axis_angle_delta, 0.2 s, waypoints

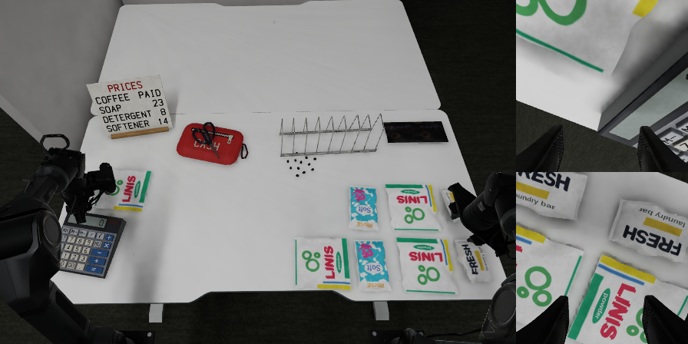R 258 -471 143, 7 -21 -98, -94 -33 0, 51. L 359 486 73, 2 35 -93, -93 -34 -15, 52. Camera 14 -7 861, 48 2 -88, 0 -100 -2

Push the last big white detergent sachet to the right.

right position: 0.0 0.0 0.0; rotation: -0.14 -0.99 -0.01 0.1; gripper: 5.2
left position: 2.7 0.3 -0.5; rotation: -0.22 0.37 -0.90 10.5
